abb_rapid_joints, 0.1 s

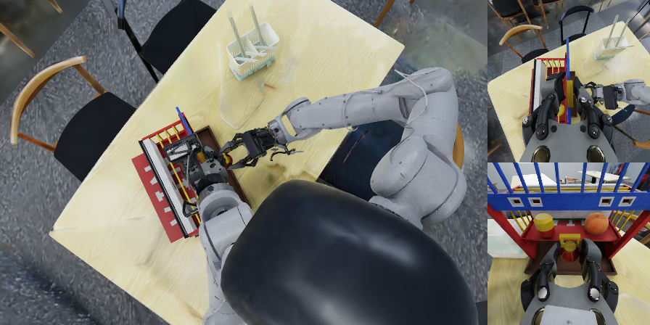R joints -73 -29 35 -96 -59 -22 -29, 343 -116 141, 43 89 -13, 90 -44 0, 40. L joints 66 -96 -42 -125 99 22 -85, 381 -78 338, 71 -40 -58, -45 -89 5, 14. Camera 196 -3 1179, 10 -13 -99, -80 -60 0
T_ROB_R: MoveAbsJ [-72.9,-29.5,34.8,-95.8,-59.0,-22.0,-29.1], vmax, fine, tool0;
T_ROB_R: g_MoveTo 40.4;
T_ROB_L: MoveAbsJ [66.4,-95.6,-41.7,-125.3,98.9,21.5,-85.3], vmax, fine, tool0;
T_ROB_L: g_MoveTo 13.7;

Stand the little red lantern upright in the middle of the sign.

T_ROB_R: MoveAbsJ [-72.8,-29.7,34.9,-95.9,-59.0,-22.0,-29.0], vmax, fine, tool0;
T_ROB_R: g_MoveTo 35.3;
T_ROB_L: g_MoveTo 5.1;
